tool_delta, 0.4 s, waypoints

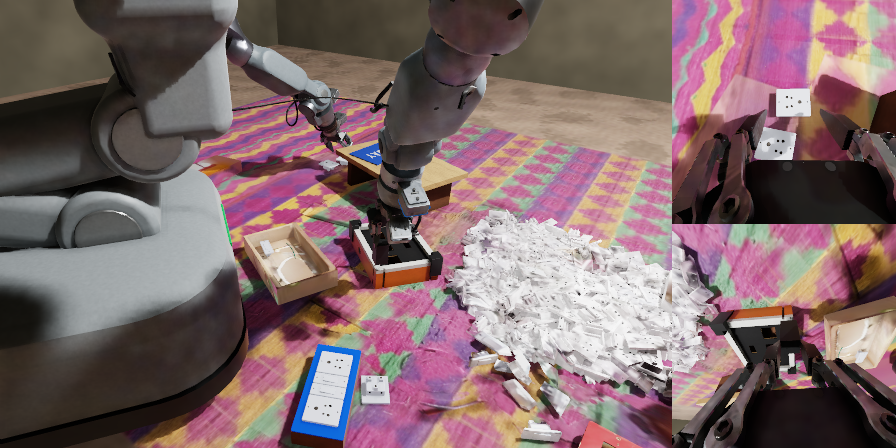R 102 538 814, -8 93 36, -98 1 -22, 28. L 23 608 1513, 29 81 51, 86 0 -51, 73. Camera 663, 0 51 86, 100 0 0

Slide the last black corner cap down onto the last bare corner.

R504501509499500497472 L500500500500500500501
